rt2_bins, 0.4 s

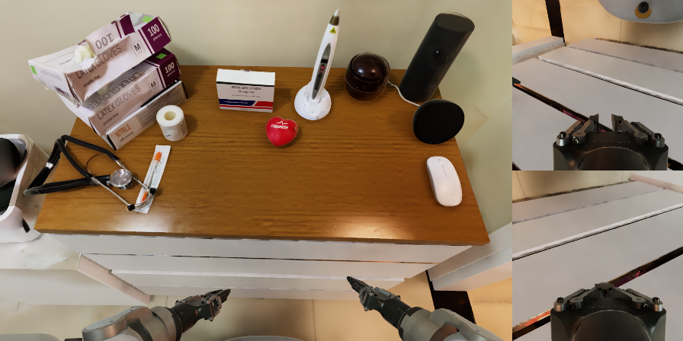R 272 -184 -169, 58 39 -71, 3 87 50, 0. L 239 105 -151, 44 -48 -76, 2 85 -53, 20. Camera 113 38 627, 49 0 -87, 1 -100 1

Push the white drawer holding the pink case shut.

0 127 128 129 128 128 128 192 128 128 128 128 128 128 204
